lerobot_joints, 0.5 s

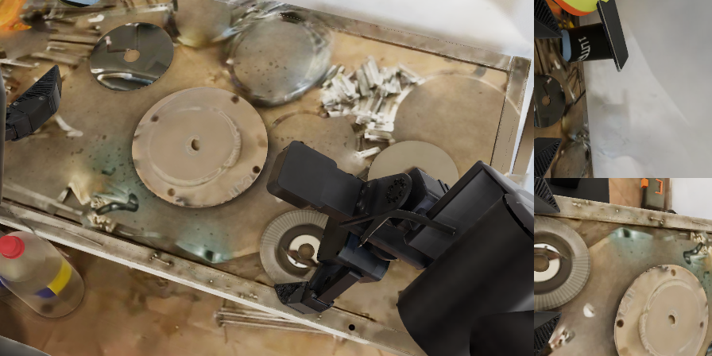R joints -12 -57 42 -130 -3 43 51, 287 -104 -3, 1 53 -85, 100 -2 0, 103. L joints 46 12 7 -146 12 19 -2, 372 232 143, 95 -13 -28, -14 -99 -2, 103. Camera 66 -184 700, 38 18 -91, 32 -94 -5
{"right_j1.pos": -12.0, "right_j2.pos": -56.6, "right_j3.pos": 42.5, "right_j4.pos": -130.4, "right_j5.pos": -2.9, "right_j6.pos": 43.4, "right_j7.pos": 51.2, "right_grip.pos": 100, "left_j1.pos": 46.0, "left_j2.pos": 12.4, "left_j3.pos": 7.0, "left_j4.pos": -146.1, "left_j5.pos": 11.6, "left_j6.pos": 19.4, "left_j7.pos": -1.7, "left_grip.pos": 100}

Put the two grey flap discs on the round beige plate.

{"right_j1.pos": -12.3, "right_j2.pos": -56.3, "right_j3.pos": 42.8, "right_j4.pos": -129.6, "right_j5.pos": -2.5, "right_j6.pos": 42.6, "right_j7.pos": 51.8, "right_grip.pos": 85, "left_j1.pos": 46.0, "left_j2.pos": 12.4, "left_j3.pos": 7.0, "left_j4.pos": -146.1, "left_j5.pos": 11.6, "left_j6.pos": 19.4, "left_j7.pos": -1.7, "left_grip.pos": 100}
